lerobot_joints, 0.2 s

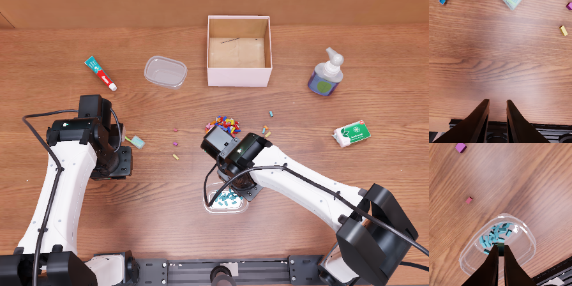R joints 47 98 68 -60 0 91, 205 -33 90, 0 0 -100, -70 -72 0, 5. L joints 3 82 63 -72 0 0, 229 260 140, -1 -1 -100, 5 -100 1, 19. Camera 24 31 909, 34 0 -94, -2 -100 0
{"right_j1.pos": 47.3, "right_j2.pos": 97.9, "right_j3.pos": 67.9, "right_j4.pos": -60.0, "right_j5.pos": 0.1, "right_j6.pos": 91.0, "right_grip.pos": 6, "left_j1.pos": 2.8, "left_j2.pos": 81.9, "left_j3.pos": 63.0, "left_j4.pos": -72.1, "left_j5.pos": 0.1, "left_j6.pos": -0.3, "left_grip.pos": 21}

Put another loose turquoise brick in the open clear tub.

{"right_j1.pos": 49.9, "right_j2.pos": 100.2, "right_j3.pos": 66.6, "right_j4.pos": -57.4, "right_j5.pos": -0.3, "right_j6.pos": 96.6, "right_grip.pos": 2, "left_j1.pos": 2.8, "left_j2.pos": 81.9, "left_j3.pos": 63.0, "left_j4.pos": -72.1, "left_j5.pos": 0.1, "left_j6.pos": -0.3, "left_grip.pos": 21}
